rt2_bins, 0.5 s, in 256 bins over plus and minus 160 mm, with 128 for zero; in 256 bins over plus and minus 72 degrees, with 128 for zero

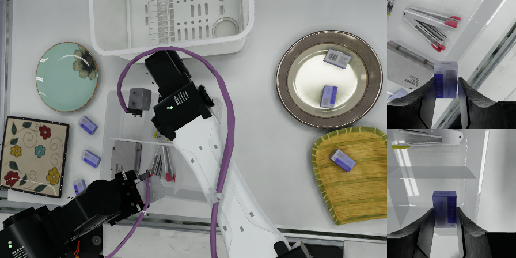R 343 -68 83, 1 36 -93, 100 -8 -3, 28. L 167 60 124, 16 -33 -93, -89 -45 0, 27. Camera 298 -197 707, 2 20 -98, 1 -98 -20

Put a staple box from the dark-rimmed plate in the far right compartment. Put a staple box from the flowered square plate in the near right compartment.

0 128 127 88 128 128 127 210 128 128 128 128 128 128 211
